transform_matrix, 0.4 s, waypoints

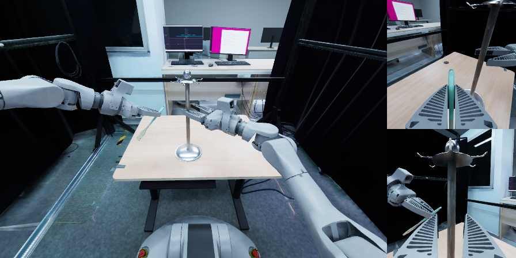R 519 44 260, 62 79 1, 79 -62 0, 59. L 530 195 231, 55 -67 -49, -77 -64 2, 13. Base. Camera -121 26 568, 84 0 -54, 0 -100 0
right matrix: -0.006 0.786 0.619 0.519 -0.007 -0.619 0.786 0.044 1.000 0.000 0.009 0.260; gripper: 0.059
left matrix: 0.325 -0.769 0.551 0.530 -0.368 -0.640 -0.675 0.195 0.871 0.017 -0.491 0.231; gripper: 0.013
base: 0.000 0.000 0.000

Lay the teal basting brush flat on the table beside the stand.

right matrix: -0.008 0.785 0.619 0.494 -0.009 -0.619 0.785 0.010 1.000 0.000 0.012 0.262; gripper: 0.060
left matrix: 0.506 -0.681 0.529 0.550 -0.459 -0.733 -0.503 0.193 0.730 0.012 -0.683 0.170; gripper: 0.000
base: 0.000 0.000 -0.001
